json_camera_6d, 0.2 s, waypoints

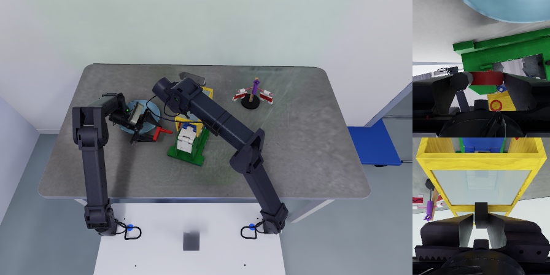R -45 -138 879, 21 -20 96, -95 -27 16, 16. L -214 -16 995, 89 40 22, 32 -89 32, 64. Camera 928, 2 -52 -85
{"right": {"position": [-0.045, -0.138, 0.879], "rotation": [-0.231, 0.941, 0.249, -0.949, -0.274, 0.156], "gripper": 0.016}, "left": {"position": [-0.214, -0.016, 0.995], "rotation": [-0.330, 0.214, 0.920, 0.324, -0.889, 0.323], "gripper": 0.064}}

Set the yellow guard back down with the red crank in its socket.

{"right": {"position": [-0.045, -0.136, 0.881], "rotation": [-0.231, 0.938, 0.257, -0.949, -0.276, 0.154], "gripper": 0.001}, "left": {"position": [-0.214, -0.016, 0.995], "rotation": [-0.330, 0.215, 0.919, 0.325, -0.888, 0.324], "gripper": 0.054}}
